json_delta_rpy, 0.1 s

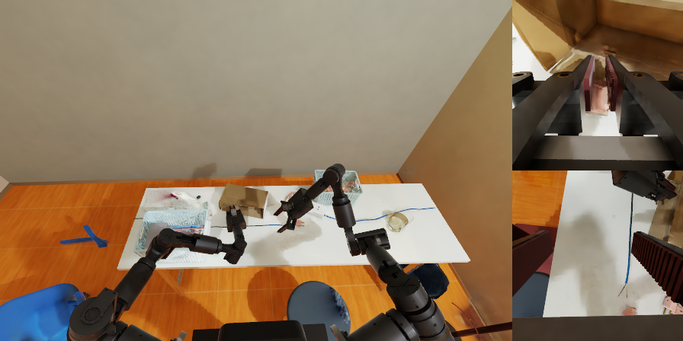R 462 -110 218, -5 51 -86, 99 10 1, 80. L 675 120 28, 84 16 -51, 19 -98 0, 12. Camera -77 13 1198, 67 -3 -75, -4 -100 0

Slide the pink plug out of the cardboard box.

{"right": {"grip": 0.96}, "left": {"position": {"x": -4.1, "y": -1.4, "z": 0.4}, "rotation": {"roll": -0.2, "pitch": 0.7, "yaw": 0.1}, "grip": 0.16}}
